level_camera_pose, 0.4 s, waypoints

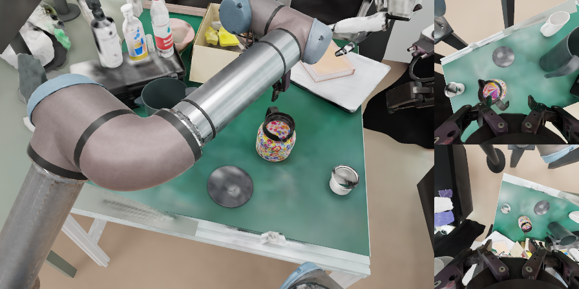R 355 424 389, -1 88 48, -100 1 -3, 87. L 127 654 640, -2 99 -16, -80 8 59, 87. Camera 858, 1 82 58, 100 -1 0
R589606347499588548400501497087 L532664410498599484420508559087

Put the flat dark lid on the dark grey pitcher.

L530681400498599486452511587088
